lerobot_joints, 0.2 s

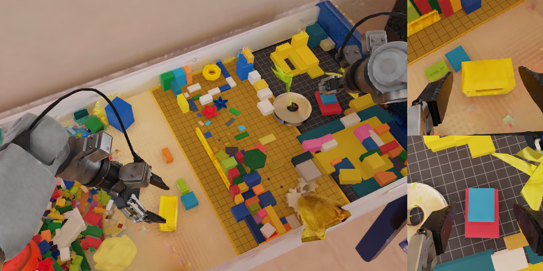R joints -4 26 -49 90 116 -25 46, 591 -391 60, 49 -13 -86, -27 -96 0, 64. L joints -14 -56 72 -60 -38 -17 73, 480 92 63, -29 -57 -77, -88 47 -1, 68. Camera 65 198 952, 50 -23 -83, -42 -91 0
{"right_j1.pos": -3.5, "right_j2.pos": 26.2, "right_j3.pos": -48.8, "right_j4.pos": 90.4, "right_j5.pos": 116.0, "right_j6.pos": -24.6, "right_j7.pos": 46.0, "right_grip.pos": 63, "left_j1.pos": -13.8, "left_j2.pos": -55.5, "left_j3.pos": 71.6, "left_j4.pos": -60.4, "left_j5.pos": -37.7, "left_j6.pos": -16.9, "left_j7.pos": 72.8, "left_grip.pos": 68}

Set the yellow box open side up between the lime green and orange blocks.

{"right_j1.pos": -3.5, "right_j2.pos": 26.2, "right_j3.pos": -48.8, "right_j4.pos": 90.4, "right_j5.pos": 116.0, "right_j6.pos": -24.6, "right_j7.pos": 46.0, "right_grip.pos": 63, "left_j1.pos": -11.8, "left_j2.pos": -57.0, "left_j3.pos": 72.2, "left_j4.pos": -57.9, "left_j5.pos": -37.0, "left_j6.pos": -18.3, "left_j7.pos": 71.8, "left_grip.pos": 67}
